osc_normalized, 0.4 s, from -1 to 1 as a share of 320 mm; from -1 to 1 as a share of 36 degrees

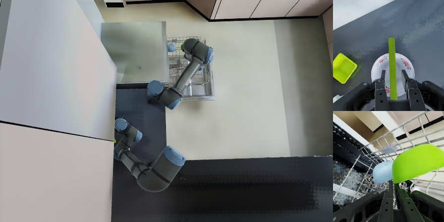R -270 -853 582, 77 -50 -39, -61 -40 -68, 5. L 285 -60 941, 28 -14 -95, -44 -90 0, 32. Camera -76 141 2418, 0 -20 -98, -100 2 0

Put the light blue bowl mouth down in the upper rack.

[0.000, 0.001, -0.021, 0.000, 0.000, 0.000, 1.00, 0.028, -0.016, -0.063, -0.001, 0.001, 0.026, 0.27]
